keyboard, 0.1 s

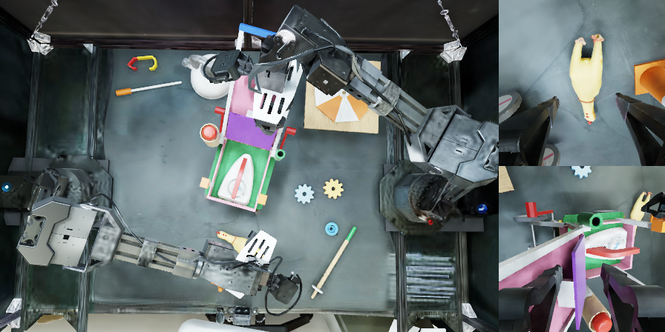R 51 596 137, -8 93 -37, -28 -38 -88, 37. L 5 783 -153, 0 100 0, -54 0 -84, 60. Camera 855, 2 100 8, 100 -2 0

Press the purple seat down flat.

R> f2 w1 L> f1
